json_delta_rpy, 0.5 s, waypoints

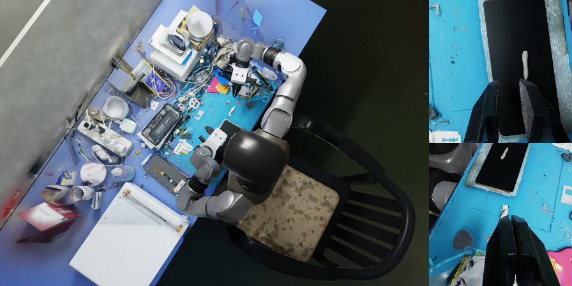R 158 -213 94, -19 78 -60, 97 24 0, 0. L 140 -29 49, -10 -48 -87, -98 19 0, 17. Camera 96 91 1228, 4 -10 -99, -89 -46 1

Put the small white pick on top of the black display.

{"right": {"position": {"x": -0.6, "y": -0.6, "z": 0.4}, "rotation": {"roll": -0.6, "pitch": 0.2, "yaw": -0.2}}, "left": {"position": {"x": 33.6, "y": 30.8, "z": 24.0}, "rotation": {"roll": -0.8, "pitch": 0.5, "yaw": -2.5}, "grip": 0.21}}
